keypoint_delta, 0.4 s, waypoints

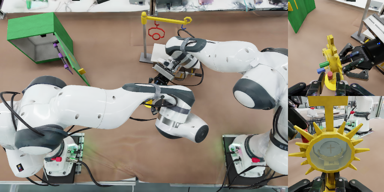R 15 938 320, -59 37 -72, -77 0 64, 17. L 44 850 264, -40 70 58, 83 1 56, 22. Camera 1051, -2 95 32, 100 2 0

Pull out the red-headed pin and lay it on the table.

R500500500487500511513500490 L491507509500500501500501501
